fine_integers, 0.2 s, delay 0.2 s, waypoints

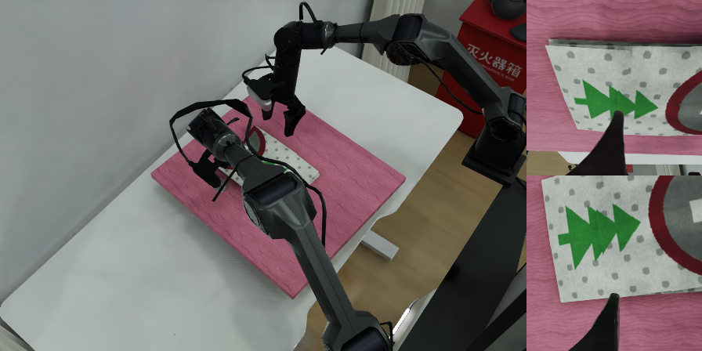R 449 -89 174, -11 34 -93, 95 -24 -20, 79. L 445 55 168, -8 -37 -92, 99 -14 -3, 80. Camera -43 617 1222, 34 -44 -83, -80 -60 -1
44939,-8883,17360,-22281,-16737,-1686,7891,44537,5477,16847,21638,18883,-4547,7999

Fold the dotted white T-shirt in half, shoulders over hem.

42822,-13852,18857,-22910,-17328,-2083,7993,37560,14285,18768,22072,18640,-2974,8016
